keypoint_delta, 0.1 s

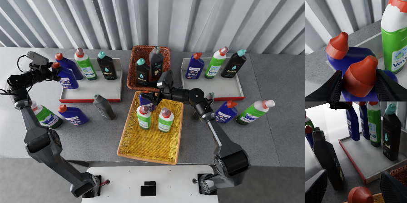R -23 665 382, -91 28 32, 38 21 90, 63. L -478 698 529, 21 53 82, 89 25 -39, 40. Camera 926, 1 90 44, 100 -1 0

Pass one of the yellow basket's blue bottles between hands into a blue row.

R501498500498500497502500505 L493495504463476524534497492
